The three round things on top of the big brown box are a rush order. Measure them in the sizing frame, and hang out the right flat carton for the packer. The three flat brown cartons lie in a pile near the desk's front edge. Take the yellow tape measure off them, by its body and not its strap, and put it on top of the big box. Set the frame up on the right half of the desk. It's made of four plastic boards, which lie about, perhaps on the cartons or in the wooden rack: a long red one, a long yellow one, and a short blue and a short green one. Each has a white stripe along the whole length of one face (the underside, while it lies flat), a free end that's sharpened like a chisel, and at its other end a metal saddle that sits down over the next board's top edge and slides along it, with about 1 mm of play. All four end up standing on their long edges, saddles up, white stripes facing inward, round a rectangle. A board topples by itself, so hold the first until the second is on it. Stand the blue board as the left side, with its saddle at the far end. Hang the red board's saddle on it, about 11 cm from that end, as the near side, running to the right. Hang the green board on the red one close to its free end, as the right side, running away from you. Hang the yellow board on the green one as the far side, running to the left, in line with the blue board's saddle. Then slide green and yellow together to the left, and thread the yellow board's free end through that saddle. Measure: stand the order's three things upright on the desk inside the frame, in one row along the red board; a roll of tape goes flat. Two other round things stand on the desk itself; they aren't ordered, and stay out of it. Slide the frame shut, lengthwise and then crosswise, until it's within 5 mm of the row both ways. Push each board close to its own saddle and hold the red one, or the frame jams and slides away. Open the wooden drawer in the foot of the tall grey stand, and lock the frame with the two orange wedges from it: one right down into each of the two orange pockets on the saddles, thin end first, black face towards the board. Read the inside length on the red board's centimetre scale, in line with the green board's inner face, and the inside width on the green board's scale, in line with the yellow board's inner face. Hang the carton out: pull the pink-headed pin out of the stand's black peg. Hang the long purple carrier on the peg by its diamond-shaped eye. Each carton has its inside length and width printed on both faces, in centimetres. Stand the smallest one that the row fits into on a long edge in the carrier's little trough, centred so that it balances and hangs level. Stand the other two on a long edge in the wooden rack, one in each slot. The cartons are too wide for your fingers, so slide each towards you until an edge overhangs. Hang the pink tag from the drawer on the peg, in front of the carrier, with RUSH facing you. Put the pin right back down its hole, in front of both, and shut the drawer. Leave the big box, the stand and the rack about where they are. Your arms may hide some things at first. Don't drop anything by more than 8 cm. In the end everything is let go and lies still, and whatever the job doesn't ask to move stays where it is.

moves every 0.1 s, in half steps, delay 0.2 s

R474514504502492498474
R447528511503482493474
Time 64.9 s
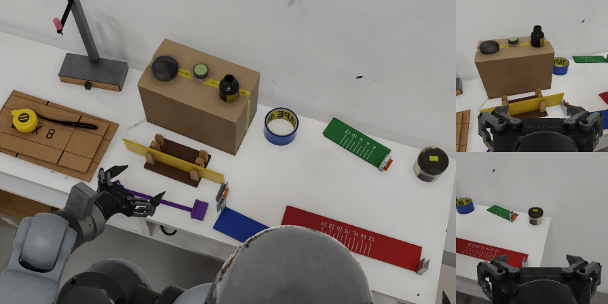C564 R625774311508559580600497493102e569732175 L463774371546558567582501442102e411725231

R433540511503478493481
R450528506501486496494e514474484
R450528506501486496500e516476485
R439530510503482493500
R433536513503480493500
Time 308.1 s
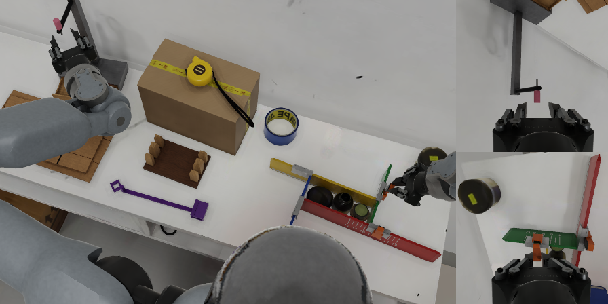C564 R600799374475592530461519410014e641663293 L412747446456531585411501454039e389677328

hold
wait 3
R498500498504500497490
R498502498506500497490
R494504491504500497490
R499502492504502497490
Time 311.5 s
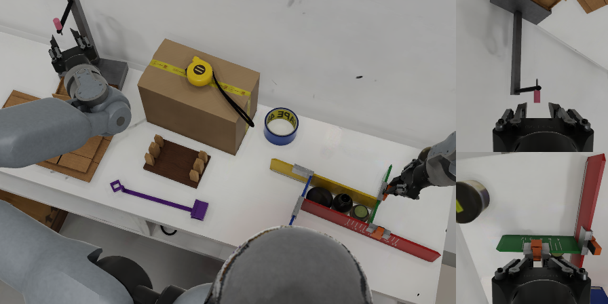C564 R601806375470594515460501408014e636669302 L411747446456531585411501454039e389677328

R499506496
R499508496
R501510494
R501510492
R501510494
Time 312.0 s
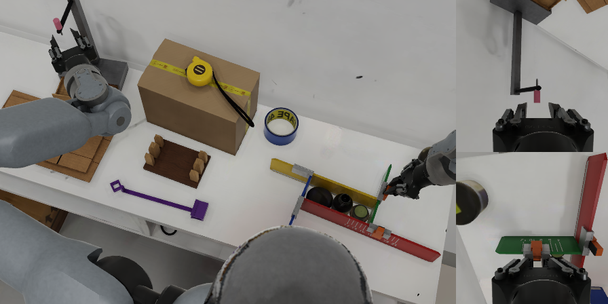C564 R601808376469594514460500408014e635670303 L411747446456531585411501454039e389677328

R501510494
R500504498
R500498502
hold
hold
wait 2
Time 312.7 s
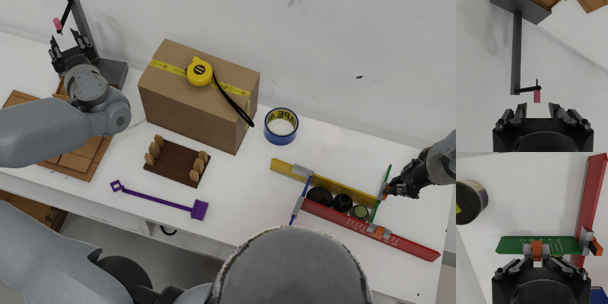C564 R601808376469594513460500408014e635670304 L411747446456531584411501454039e389677328

R498500500
R496500503
R494498503
R492498503
R494500503
R496500501
R496500501
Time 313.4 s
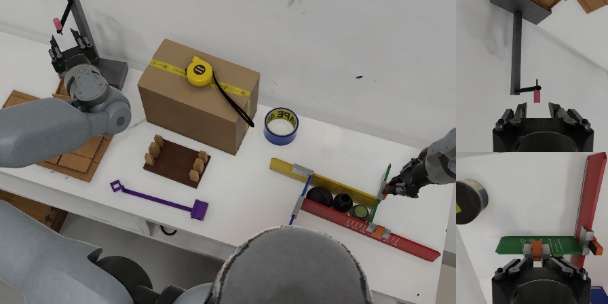C564 R601808376469594513460500408014e635670304 L411747446456531584411501454039e389677328

R496498501
R496498501
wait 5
R496500501
R494500503
R494500503
R494500503
hold
hold
hold
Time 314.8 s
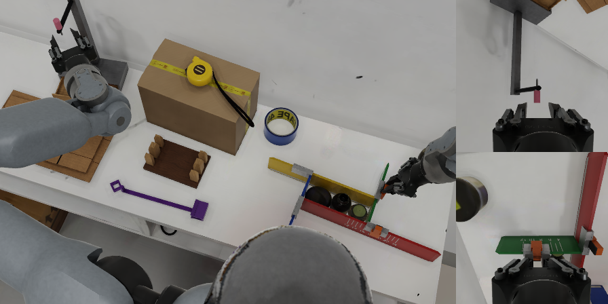C564 R599807376469594513460500408014e634670304 L411747446456531584411501454039e390677329

hold
R500502500 L488508524
R502502500 L476518549
R504502497 L472514551
R504502497 L474510541e511504518
R504502497500500498517 L484506527e503510508
R504502497500500498517 L488504516
R504502497500500500514 L497502507
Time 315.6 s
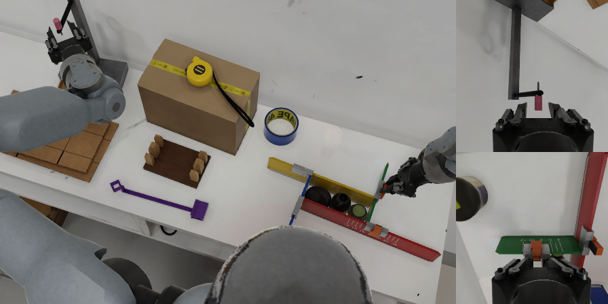C564 R599807376469594513460500408015e634670304 L407750455456531584411501454039e393675334

R506500499500500500505 L503500504
R512480496 L505498503500502500494
R519458491 L502498502500500500494
R525444490 L500498502500500500488
R525448490 L502498502500500500488
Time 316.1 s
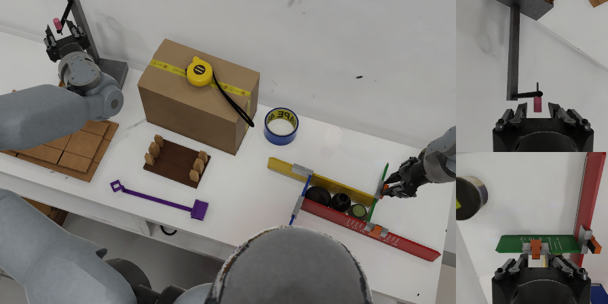C564 R600805376469594514460500408029e635669303 L406751456456531584411500454037e393676334

R519462491 L502498502500500500488e495510493
R517468491 L502498502500500498488e495512493
R514474490 L500502498500500498488
R515476493 L502502500500502500489
R513482492 L504500501502502500491
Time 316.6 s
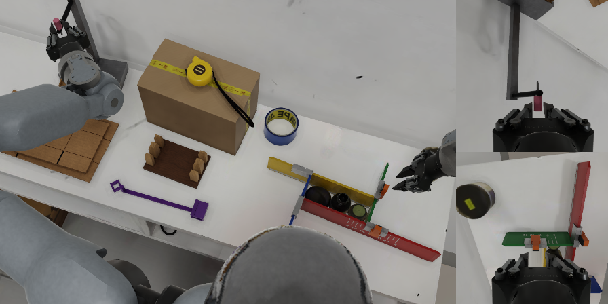C564 R603794375469594514460500408029e637662298 L406751456456531584412500453018e393677334

R511486494 L502500500500500500492
R509488492 L502500500500500500495
R509490494 L504500499500500500495
R511490494 L504500501500500500504
R511490494 Le495510495
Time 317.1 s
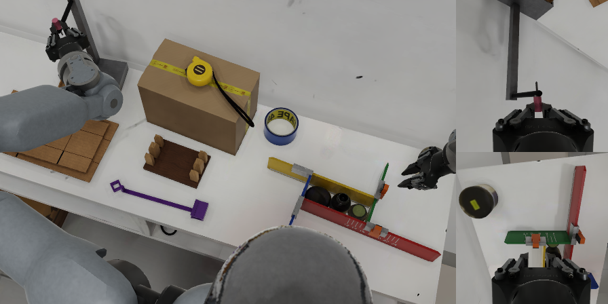C564 R604789374469594514460500408029e637659296 L406751456456531584411501454014e393677333

R509492494 Le495512493
R507498495
R507502493
R507502493
R505502495
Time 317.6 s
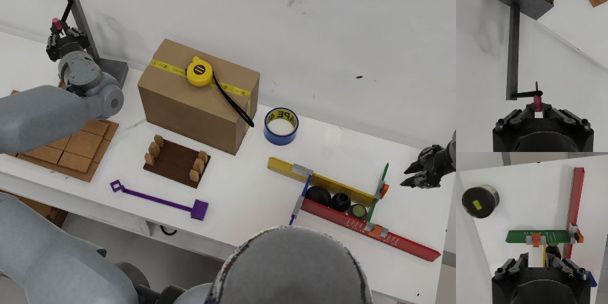C564 R605787374469594514460500408029e638657295 L406751456456531584412501453014e392679333

R506502497
R506502497
R506502497
R505502495
R505502495
R506500497
R506500497
R504500497
R504502497
R504502497
R504502497
R504502497
R504500497
R504500497
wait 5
L500492500
L500484500
L498478500
L498474500
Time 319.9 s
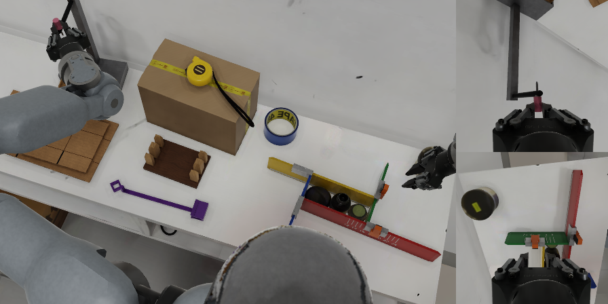C564 R606788373469594513460500408029e638657294 L406750456456531584411500454014e392679333

L498474500
L498476500
L496472501
L496468501
L498468500496490488500
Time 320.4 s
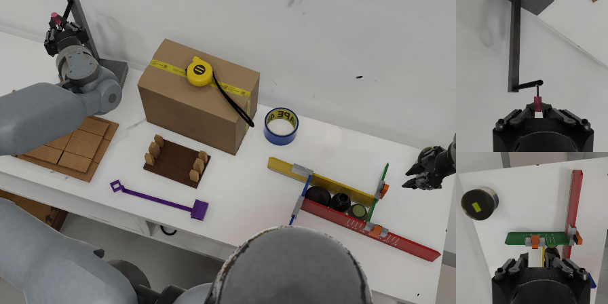C564 R606788373469594513460500408029e638657294 L406745456456531584411500454014e390679330

L495472497490482475500
L506478501489480471500e508494513
L510494500487478470500
L520512497485478470500
L522514496487476472500
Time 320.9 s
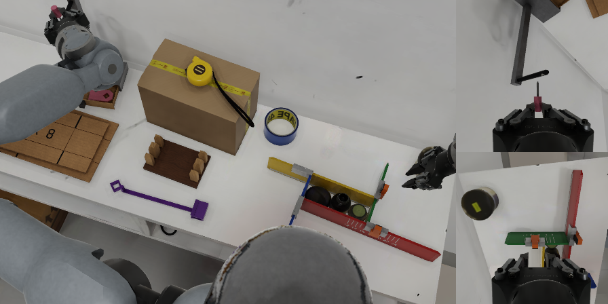C564 R606788373469594513460500408029e638657294 L409741455455545577417511445014e391678330

L530518495485476472500
L533524493485478472500
L537524492487478472500
L539528488485476470500
L544528487483476470500
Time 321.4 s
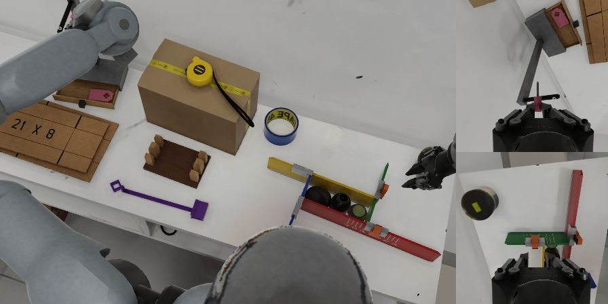C564 R606788373469594513460500408029e638657294 L420746453458567561434523429014e398673339

L546528486485476472500
L548530486485476472500
L548532484483476470500
L548530484485476470500
L548530482485476472500
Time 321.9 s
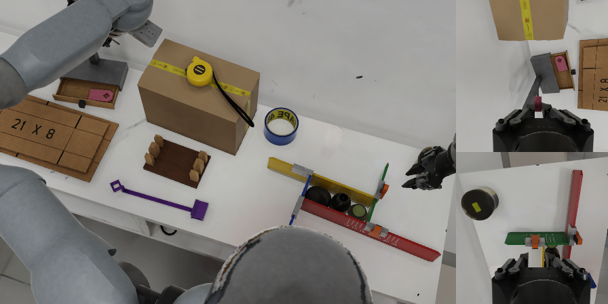C564 R606788373469594513460500408029e638657294 L436754449470585543456527415014e405672347

L548532482483478472500
L548530482483478470500
L542528483485476470500
L542526483485476470500
L538524486483478470500
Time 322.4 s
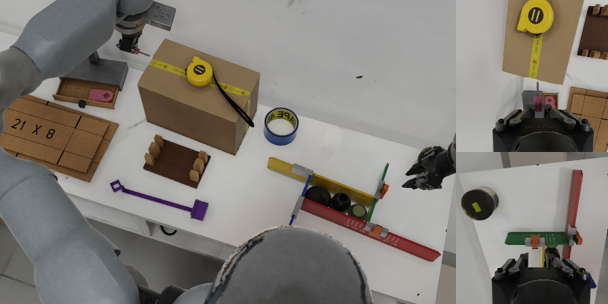C564 R606788373469594513460500408029e638657294 L451762444488596526480523405014e410674352

L533524489483478470500
L523520490483478470500
L517518491485478470500
L508514497485476470500
L498514498485476470500
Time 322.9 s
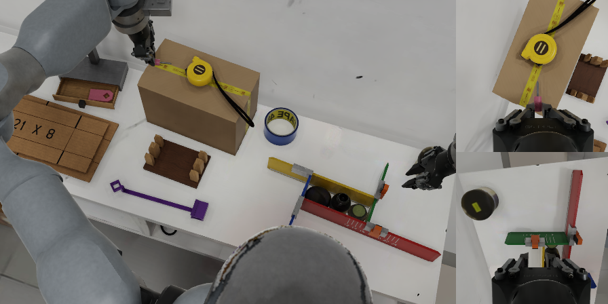C564 R606788373469594513460500408029e638657294 L462768440512599511502511401014e411678354

L492524501489482480500
L488532502492488491500
L494530499495492495500
L496516501497496496500
L494514501
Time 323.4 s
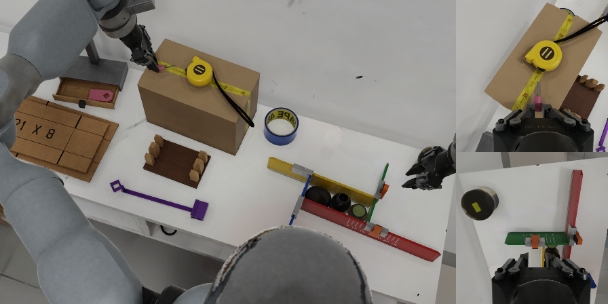C564 R606788373469594513460500408029e638657294 L464774439529596505517500401014e410683354

L494514501
L498516498
L496514499
L496512501
L496512501e502492502
